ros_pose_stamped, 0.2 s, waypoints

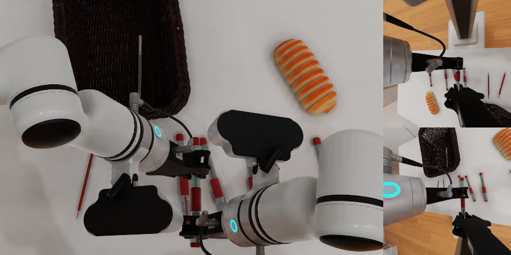R 215 2 140, 0 38 -92, 0 -92 -38, 13. L 297 8 139, 1 -38 -93, -2 93 -38, 12. Camera 150 -2 848, 28 2 -96, 2 -100 -1
right_pose: {position: {x: 0.2148, y: 0.0025, z: 0.1402}, orientation: {x: -0.981, y: -0.001, z: 0.001, w: 0.194}}
right_gripper: {position: 0.0129}
left_pose: {position: {x: 0.2968, y: 0.0075, z: 0.1389}, orientation: {x: -0.012, y: 0.981, z: -0.193, w: 0.001}}
left_gripper: {position: 0.0117}

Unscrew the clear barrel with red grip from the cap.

right_pose: {position: {x: 0.2148, y: 0.0031, z: 0.1394}, orientation: {x: -0.985, y: -0.007, z: 0.001, w: 0.171}}
right_gripper: {position: 0.0000}
left_pose: {position: {x: 0.2959, y: 0.0060, z: 0.1392}, orientation: {x: -0.007, y: 0.985, z: -0.170, w: -0.002}}
left_gripper: {position: 0.0000}
